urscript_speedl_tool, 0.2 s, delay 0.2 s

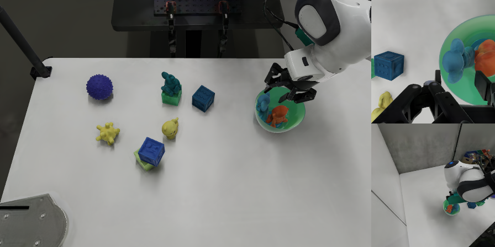R 255 698 453, -29 94 15, 83 33 -45, 49. Camera 836, 0 89 46, 100 0 0

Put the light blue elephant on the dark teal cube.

speedl(in_tool([-0.003, 0.003, 0.025, 0.01, 0.02, -0.02]), a=5)
rq_move(113)
